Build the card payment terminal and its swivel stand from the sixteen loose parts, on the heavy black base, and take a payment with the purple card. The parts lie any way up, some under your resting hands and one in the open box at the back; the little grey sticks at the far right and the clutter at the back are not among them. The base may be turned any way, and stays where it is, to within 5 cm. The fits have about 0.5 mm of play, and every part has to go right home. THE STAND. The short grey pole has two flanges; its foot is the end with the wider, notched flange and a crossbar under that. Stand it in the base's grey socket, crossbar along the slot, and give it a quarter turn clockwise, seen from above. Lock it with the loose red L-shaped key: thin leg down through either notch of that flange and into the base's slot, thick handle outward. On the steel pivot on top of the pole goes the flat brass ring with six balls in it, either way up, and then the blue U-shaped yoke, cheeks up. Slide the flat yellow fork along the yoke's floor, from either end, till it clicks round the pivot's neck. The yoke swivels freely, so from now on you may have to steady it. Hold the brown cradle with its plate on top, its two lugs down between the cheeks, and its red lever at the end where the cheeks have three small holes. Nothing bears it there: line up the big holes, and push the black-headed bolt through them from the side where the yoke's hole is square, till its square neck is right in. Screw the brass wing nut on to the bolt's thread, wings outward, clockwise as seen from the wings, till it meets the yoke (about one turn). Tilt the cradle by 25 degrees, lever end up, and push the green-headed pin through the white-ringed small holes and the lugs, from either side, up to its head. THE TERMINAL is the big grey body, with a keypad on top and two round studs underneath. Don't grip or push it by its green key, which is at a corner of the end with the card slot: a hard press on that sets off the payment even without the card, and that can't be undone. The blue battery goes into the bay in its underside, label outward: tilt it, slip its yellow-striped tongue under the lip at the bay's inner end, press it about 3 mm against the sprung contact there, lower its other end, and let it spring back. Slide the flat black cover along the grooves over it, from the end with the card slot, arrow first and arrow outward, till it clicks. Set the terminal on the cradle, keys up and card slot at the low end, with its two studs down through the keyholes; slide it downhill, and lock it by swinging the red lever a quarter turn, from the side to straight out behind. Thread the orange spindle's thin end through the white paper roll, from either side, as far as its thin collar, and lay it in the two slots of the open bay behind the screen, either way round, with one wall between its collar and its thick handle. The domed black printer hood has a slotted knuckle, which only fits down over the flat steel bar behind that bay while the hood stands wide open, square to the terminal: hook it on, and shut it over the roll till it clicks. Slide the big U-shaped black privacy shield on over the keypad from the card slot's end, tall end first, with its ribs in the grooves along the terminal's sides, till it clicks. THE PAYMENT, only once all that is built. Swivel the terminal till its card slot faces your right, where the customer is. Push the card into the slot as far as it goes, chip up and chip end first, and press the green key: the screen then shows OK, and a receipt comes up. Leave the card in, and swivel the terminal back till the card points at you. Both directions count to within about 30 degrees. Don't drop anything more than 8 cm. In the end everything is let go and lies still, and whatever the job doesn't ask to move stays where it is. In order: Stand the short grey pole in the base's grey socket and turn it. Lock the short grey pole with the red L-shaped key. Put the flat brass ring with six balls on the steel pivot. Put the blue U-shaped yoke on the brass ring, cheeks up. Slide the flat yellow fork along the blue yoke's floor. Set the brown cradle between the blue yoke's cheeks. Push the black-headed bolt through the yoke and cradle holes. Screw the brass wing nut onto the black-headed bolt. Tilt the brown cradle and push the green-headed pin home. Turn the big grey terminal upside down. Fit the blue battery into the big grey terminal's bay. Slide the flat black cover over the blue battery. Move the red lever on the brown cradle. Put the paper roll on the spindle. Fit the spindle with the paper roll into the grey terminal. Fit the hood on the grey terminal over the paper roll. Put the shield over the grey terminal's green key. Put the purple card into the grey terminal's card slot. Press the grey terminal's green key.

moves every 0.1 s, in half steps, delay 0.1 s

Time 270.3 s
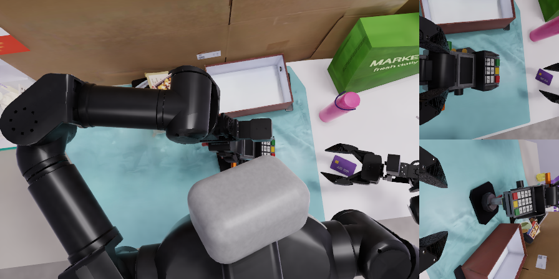C581 R591748273417551521526503596070e637663195 L521716282535594497496499400054e426633279

R566536489497508490500
R553530492499506492500
R559534491497508492500
R570540488497510490500
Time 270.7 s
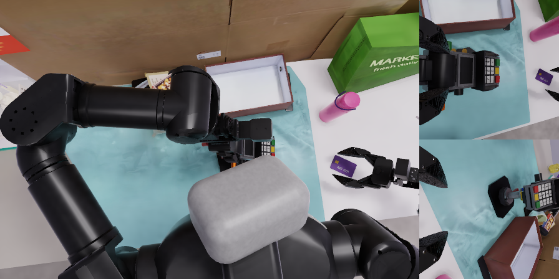C581 R603754272422557525532502595070e636665195 L521716282535594497496499400054e426633279

R564538487497508490500e490522497
R551532490497506492500e490522497
R563536491497508490500
R580544487497510488500
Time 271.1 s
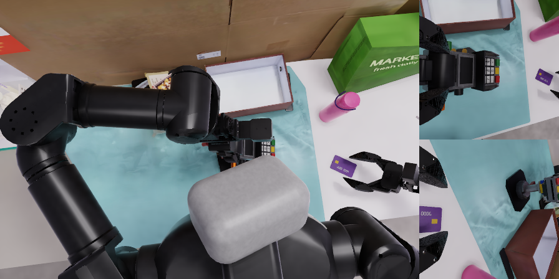C581 R616762269427563528537502593070e635669195 L521716282535594497496499400054e426633279

R584548485497512488500
R578546487497512488500
R545528493497506492500
R514510498
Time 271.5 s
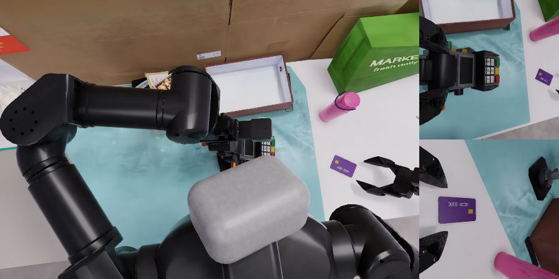C581 R631770267435569531544500590070e634673198 L521716282535594497496499400054e426633279

hold
hold
hold
R490510501
R481520506
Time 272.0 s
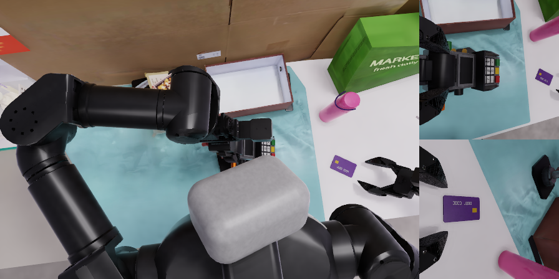C581 R631771267436570531544500590070e634674199 L521716282535594497496499400054e426633279

R475524511
R475524511
R475524511
R475524511
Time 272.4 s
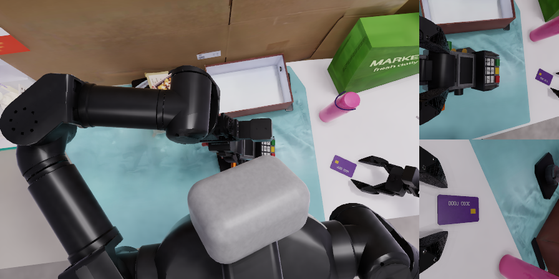C581 R627776268436570531544500590070e633676200 L521716282535594497496499400054e426633279

R483514508
R492504503
hold
hold
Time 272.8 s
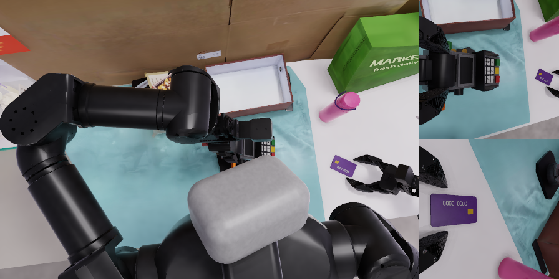C581 R625778270436570531544500590070e632678200 L521716282535594497496499400054e426633279

hold
R500502500
R500504500
R500504500
R500504500
R500504500
R500506500
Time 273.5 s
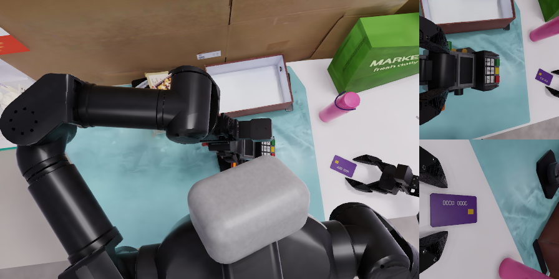C581 R625779270436570531544500590070e632679201 L521716282535594497496499400054e426633279

R500506500
R500504500
R500500500
hold
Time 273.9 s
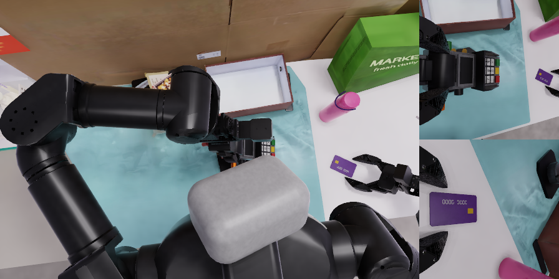C581 R624779270436570531543500590070e632679201 L521716282535594497496499400054e426633279

R500498500
hold
hold
R504494500
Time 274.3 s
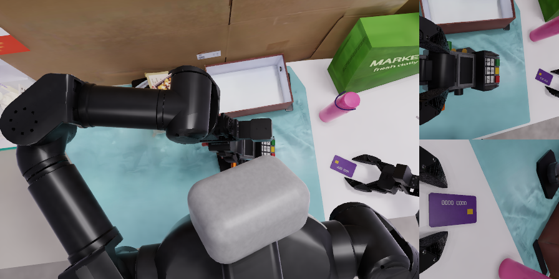C581 R624779270436570531544500590070e632679201 L521716282535594497496499400054e426633279

R506490499500498498500
R504492500502498498460
R502496500502500500460
R500500500500500500460
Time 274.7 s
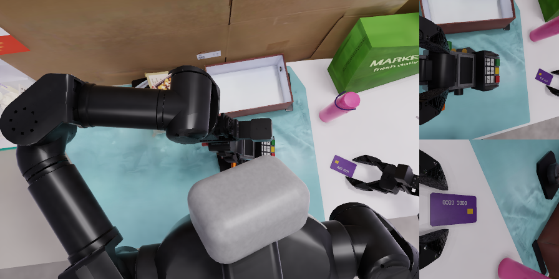C581 R625778270436570531543500590058e632678200 L521716282535594497496499400054e426633279

R502500500500500500460
R502500500500500500460
R502500500500500500460
hold
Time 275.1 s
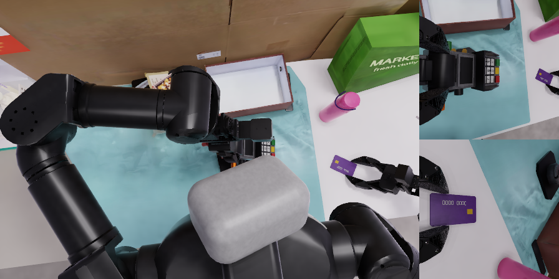C581 R625778270436570531543499590053e633677200 L521716282535594497496499400054e426633279

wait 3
R500482500
R500462500
R500450502
R500450500
R500470500
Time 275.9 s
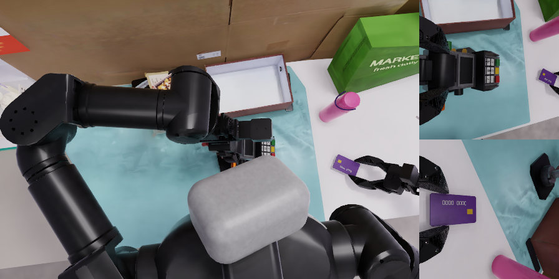C581 R625771270436570531543500590053e634673198 L521716282535594497496499400054e426633279

R500488500
hold
hold
R498498504
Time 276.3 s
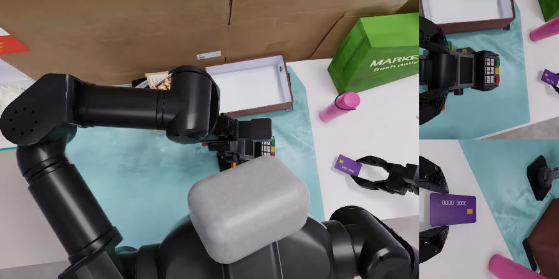C581 R625769269436570530543500590053e635670196 L521716282535594497496499400054e426633279

R498498504
hold
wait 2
R469488505501494506490
R440476511503488512490
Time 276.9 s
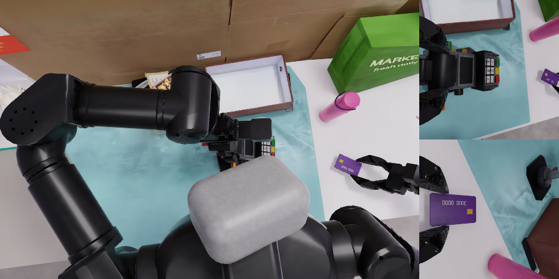C581 R624768270435570531542500591053e635670196 L521716282535594497496499400054e426633279

R430474510504486515490
R437478509502488514490
R441480507502490514490
R445480510503490512490
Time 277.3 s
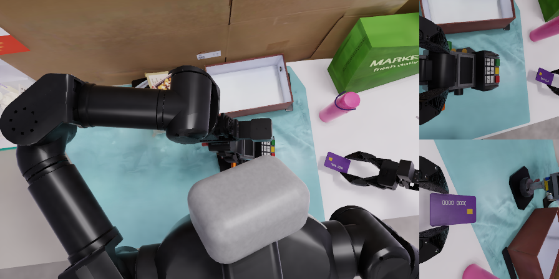C581 R612763272427563527535501594053e635670197 L521716282535594497496499400054e426633279

R447482508503490510490
R451482508503490510490e494514501
R447482508503490512490e492518503
R440480511505490513490
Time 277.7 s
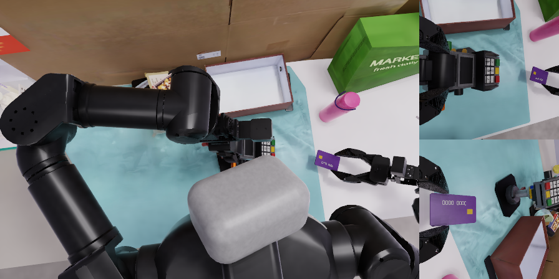C581 R602760274421556523529502596053e635672198 L521716282535594497496499400054e426633279

R445480510503490512490
R451484506501490510490
R449482506503490510490
R441478507505488513490
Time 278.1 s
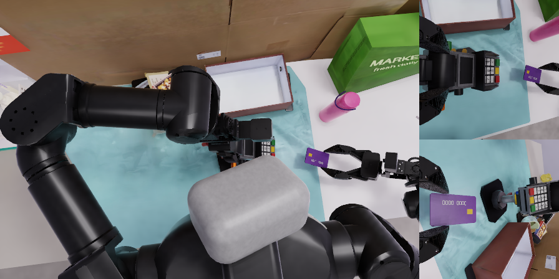C581 R592756276415550519523502597053e634674199 L521716282535594497496499400054e426633279

R443480508503490512490
R449480508503490512490
R449480508503490512490
R447480510503490512490
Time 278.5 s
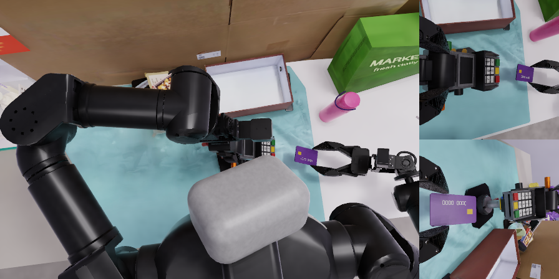C581 R582752277410542514516502599053e633677202 L521716282535594497496499400054e426633279

R443480510503488512490e487526511
R443480508503488512490e485530510
R432474512506488515490
R426472514506486517490
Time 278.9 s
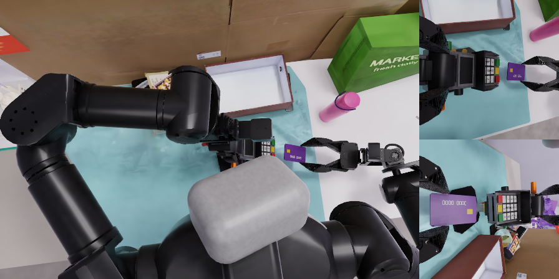C581 R571748279406534508509501600053e631682204 L521716282535594497496499400054e426633279

R451482508503492510490
R482492502
hold
hold
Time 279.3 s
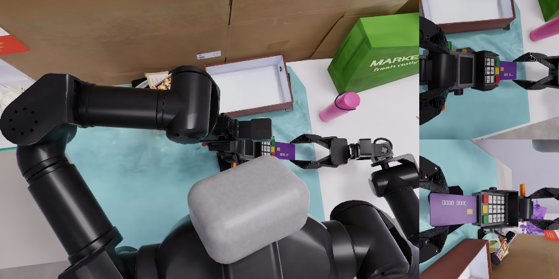C581 R563745281404528504504499600053e630685207 L521716282535594497496499400054e426633279

hold
hold
R500500502498498498490
R498498502
R498496502
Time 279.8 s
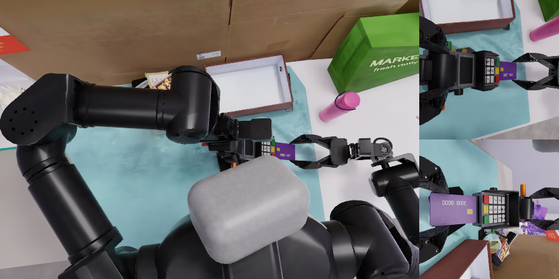C581 R563745281404529504504500600053e630685207 L521716282535594497496499400054e426633279

hold
hold
hold
R496498500
R494498499
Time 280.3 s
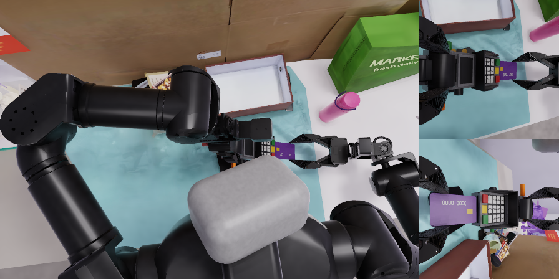C581 R562744281404529503504500600053e631684207 L521716282535594497496499400054e426633279

R494496499
R494498499
R492498499
R492496499
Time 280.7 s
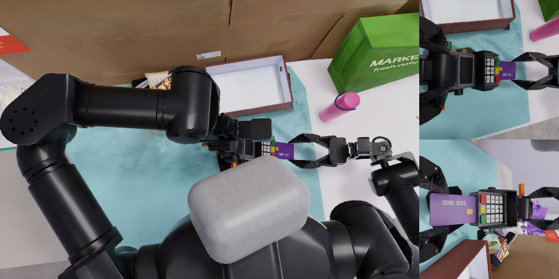C581 R561744281404529503504500600053e631684207 L521716282535594497496499400054e426633279

R492494499
R492494499
R492496501
R496496500
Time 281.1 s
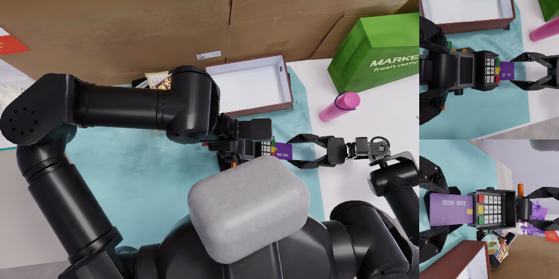C581 R560743281404529503504501600053e631684207 L521716282535594497496499400054e426633279

hold
hold
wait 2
R488494501
R476488501
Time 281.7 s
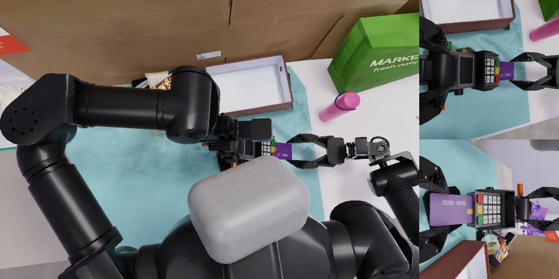C581 R559743281404529503504501600053e631683206 L521716282535594497496499400054e426633279

R470484501
R470484499
R482490498
R494496499
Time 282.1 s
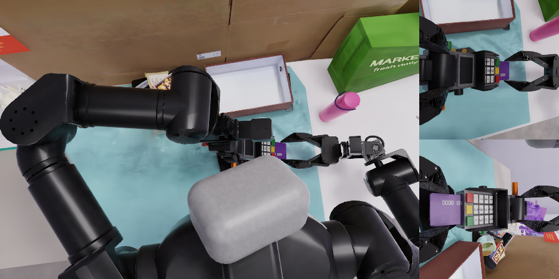C581 R554740281404529503504500600053e632683206 L521716282535594497496499400054e426633279

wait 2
R498498500
R494496499
R494496499
R494496499
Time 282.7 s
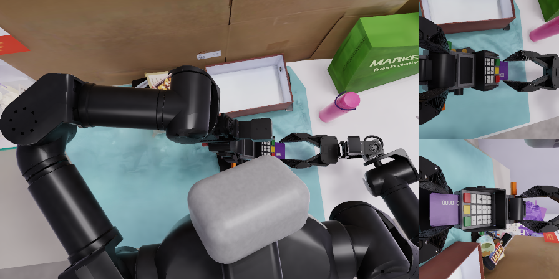C581 R553740281404529503504500600053e632682206 L521716282535594497496499400054e426633279

R492496499
R494496499
R494496499
R492496499
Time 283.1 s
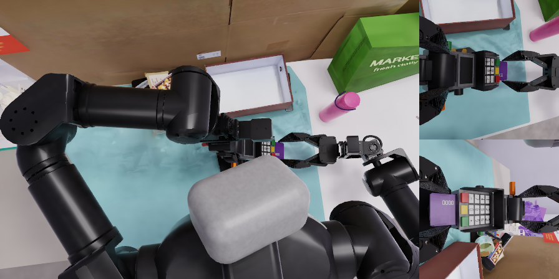C581 R552739281404529503504500600053e632682206 L521716282535594497496499400054e426633279

R492496499
R500500500
hold
hold
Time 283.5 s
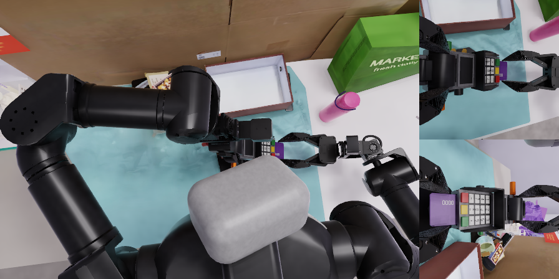C581 R552739281405530503504500600053e632682206 L521716282535594497496499400054e426633279

hold
hold
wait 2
R498500500500500498514
R498500500500500498510
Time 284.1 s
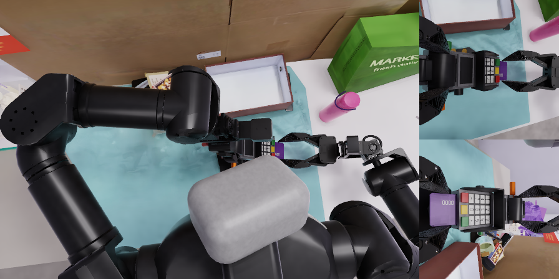C581 R552739281404529503504500600053e632682206 L521716282535594497496499400054e426633279

R500500500500500500508
R504504500
R502504500
hold
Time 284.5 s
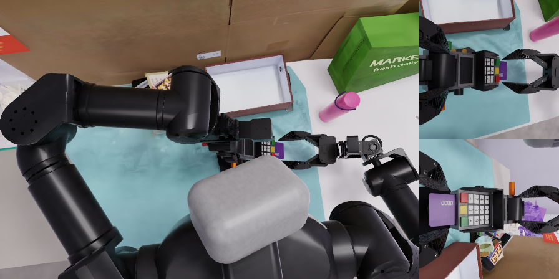C581 R552739281404529503503500600061e632682206 L521716282535594497496499400054e426633279

hold
R528492499
R557484498
R549488508501500494460
R524498515503498488460
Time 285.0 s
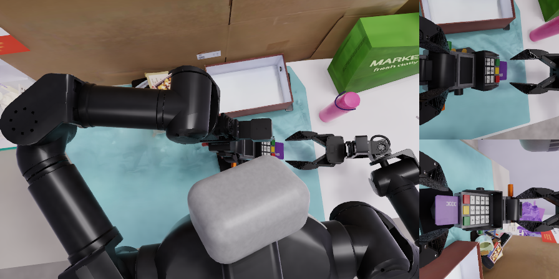C581 R558737281404529503503500600058e633680206 L521716282535594497496499400054e426633279

R497488524506496481460
R484480530509496475465
R475466529512500465476
R471462525513508457488e519450488
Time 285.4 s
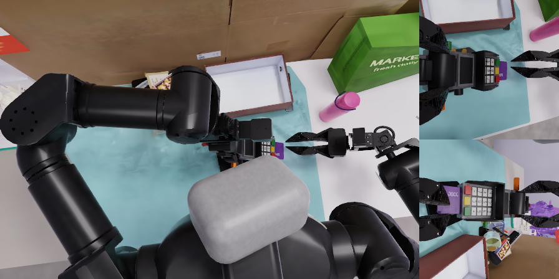C581 R558735286410544504503496600006e637674208 L521716282535594497496499400054e426633279

R469464507511512455500e511458475
R472474495509516455500
R476468483507512460500
R474456479508506467500
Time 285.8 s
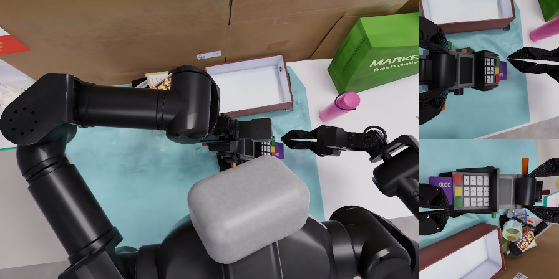C581 R554731288431570516512489599000e640666205 L521716282535594497496499400054e426633279

R483470488506502481500
R489484495505498494500
hold
hold
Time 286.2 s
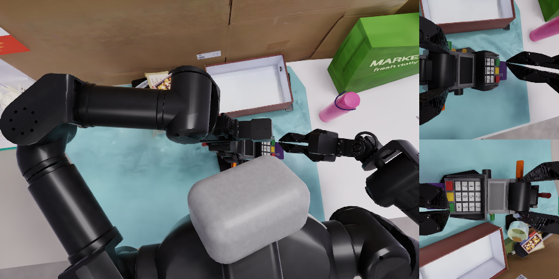C581 R551726286440577519512485598000e641663207 L521716282535594497496499400054e426633279

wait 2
R494510501
R490522501
R486530496500500502500
R486530498
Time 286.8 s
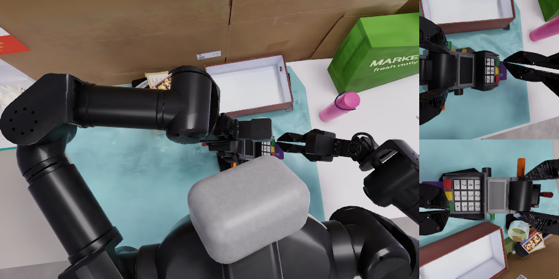C581 R550728287440577521512483598000e641663209 L521716282535594497496499400054e426633279

R492520497
R496508498
hold
hold
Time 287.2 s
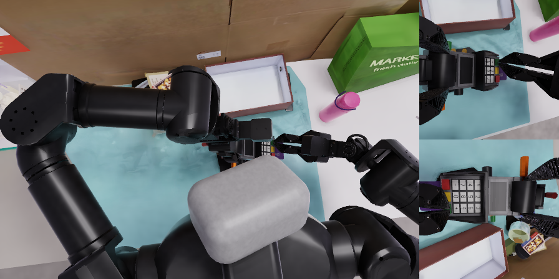C581 R549731287439577521513484598000e642663210 L521716282535594497496499400054e426633279

R500504500
R498506500
R498506500
R496506500
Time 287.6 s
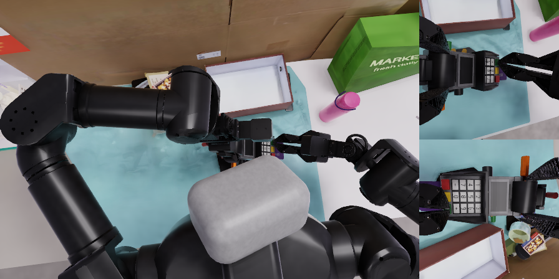C581 R548732286439577520512484598000e642663211 L521716282535594497496499400054e426633279

R496506500
R496508500
R496508498
R498508498
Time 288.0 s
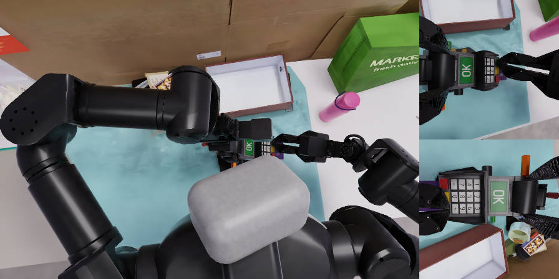C581 R548733287439577521512483598000e642663212 L521716282535594497496499400054e426633279

R500500500
hold
hold
hold
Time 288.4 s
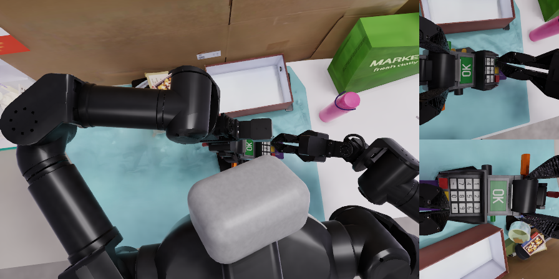C581 R547733287439577521512483598000e642663212 L521716282535594497496499400054e426633279

hold
hold
hold
hold
